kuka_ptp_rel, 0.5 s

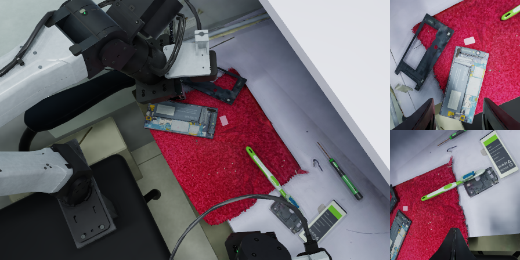R joints 42 67 47 -27 8 56, 265 -28 169, 60 34 -72, -12 -86 -50, 0. L joints 16 66 58 -59 12 38, 258 269 180, 44 -9 -90, -39 -92 -10, 41. Camera 139 -25 803, 16 31 -94, 89 -47 0

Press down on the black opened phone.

R: PTP_REL {A1 10.01, A2 21.93, A3 1.10, A4 24.46, A5 -1.46, A6 20.09}
L: PTP_REL {A1 -4.60, A2 8.72, A3 -4.32, A4 1.47, A5 -6.80, A6 6.68}
L: GRIP(41.0)
